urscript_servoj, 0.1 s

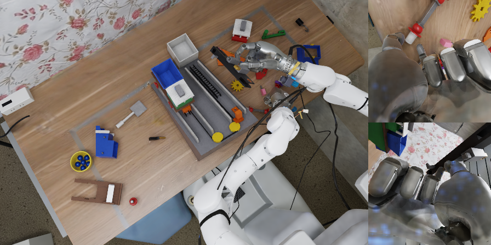R joints -70 -48 -5 -119 45 5 7, 508 -108 352, 10 99 12, -95 5 31, 6, tips -54 -154 231, -54 -166 232, -29 -143 139, -8 -143 134, 11 -149 126. L joints 17 9 85 -99 67 17 -51, 340 -226 31, 10 25 -96, 73 -68 -10, 31, tips -64 147 221, -64 187 222, -33 153 124, -12 156 120, 8 161 112. Camera 275 271 1205, 20 -14 -97, -58 -81 0
servoj([-1.2191, -0.8436, -0.0944, -2.0845, 0.7859, 0.0847, 0.1276]) # right
rq_move(239) # right
set_thumb([-0.054, -0.154, 0.231]) # right
set_index([-0.054, -0.166, 0.232]) # right
set_middle([-0.029, -0.143, 0.139]) # right
set_ring([-0.008, -0.143, 0.134]) # right
set_little([0.011, -0.149, 0.126]) # right
servoj([0.2898, 0.1587, 1.4902, -1.7225, 1.1739, 0.2929, -0.8909]) # left
rq_move(172) # left
set_thumb([-0.064, 0.147, 0.221]) # left
set_index([-0.064, 0.187, 0.222]) # left
set_middle([-0.033, 0.153, 0.124]) # left
set_ring([-0.012, 0.156, 0.120]) # left
set_little([0.008, 0.161, 0.112]) # left

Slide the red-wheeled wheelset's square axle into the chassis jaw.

rq_move(255) # right
set_thumb([-0.055, -0.153, 0.232]) # right
set_index([-0.054, -0.167, 0.232]) # right
servoj([0.2956, 0.1561, 1.4917, -1.6891, 1.1669, 0.2830, -0.8690]) # left
rq_move(165) # left
